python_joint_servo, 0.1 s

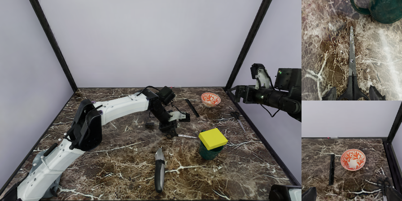R joints 0 65 48 -9 -10 0, 377 -391 235, 89 12 -44, 9 -99 -8, 91. L joints -51 151 139 -52 25 44, 319 -115 40, -10 -57 -82, -98 18 0, 43. Camera -88 1 581, 76 0 -65, 0 -100 -1
right.servo_j([0.004, 1.126, 0.840, -0.166, -0.168, -0.006])
right.gripper.move(0.091)
left.servo_j([-0.898, 2.644, 2.423, -0.913, 0.443, 0.760])
left.gripper.move(0.043)

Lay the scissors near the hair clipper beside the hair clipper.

left.servo_j([-0.909, 2.682, 2.421, -0.871, 0.413, 0.731])
